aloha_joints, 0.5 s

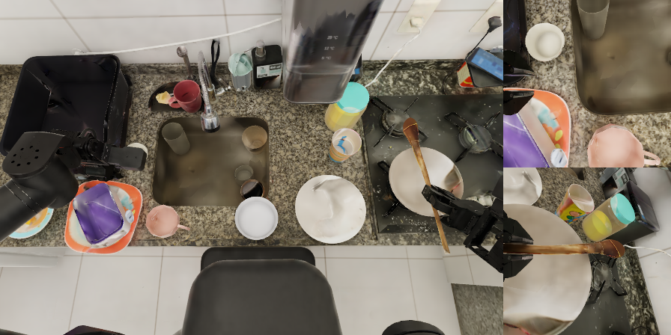R joints 35 -38 -51 -125 -68 69 14, 351 -444 284, 72 30 -63, 9 -94 -34, 11. L joints 81 100 65 -116 2 30 -70, 407 387 271, 6 0 -100, -99 10 -6, 17. Camera 150 -1 1048, 33 3 -94, 1 -100 -2
[1.408, 1.743, 1.130, -2.032, 0.042, 0.527, -1.216, 0.16, 0.610, -0.660, -0.897, -2.184, -1.184, 1.205, 0.244, 0.10]

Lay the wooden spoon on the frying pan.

[1.408, 1.743, 1.130, -2.032, 0.042, 0.527, -1.216, 0.17, 0.635, -0.659, -0.865, -2.137, -1.162, 1.141, 0.246, 0.00]
